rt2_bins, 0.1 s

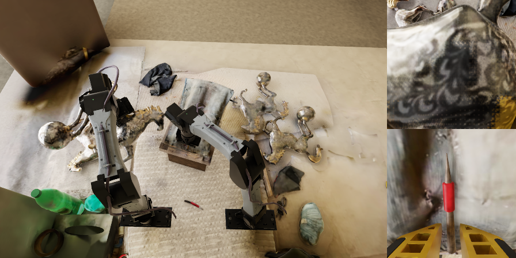R 292 50 250, 13 -3 -99, -29 -96 -1, 17. L 332 340 394, 41 19 -89, 55 -83 8, 86. Camera -119 41 1095, 49 -1 -87, 2 -100 2

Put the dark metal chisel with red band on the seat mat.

0 128 128 128 128 129 128 221 128 128 128 128 128 128 133
